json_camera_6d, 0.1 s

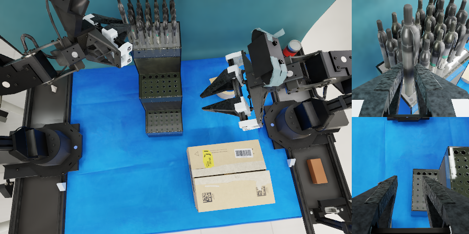R 66 -35 414, -87 22 44, -10 -95 29, 26. L -117 -211 441, 56 -62 55, 80 57 -17, 8. Camera 779, 0 -29 -96
{"right": {"position": [0.066, -0.035, 0.414], "rotation": [-0.484, -0.211, -0.849, -0.095, -0.952, 0.291], "gripper": 0.026}, "left": {"position": [-0.117, -0.211, 0.441], "rotation": [0.211, -0.537, -0.817, 0.800, 0.575, -0.171], "gripper": 0.008}}

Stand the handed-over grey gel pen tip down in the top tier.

{"right": {"position": [0.067, -0.033, 0.414], "rotation": [-0.486, -0.212, -0.848, -0.097, -0.951, 0.293], "gripper": 0.027}, "left": {"position": [-0.111, -0.215, 0.441], "rotation": [0.206, -0.535, -0.819, 0.797, 0.577, -0.177], "gripper": 0.000}}
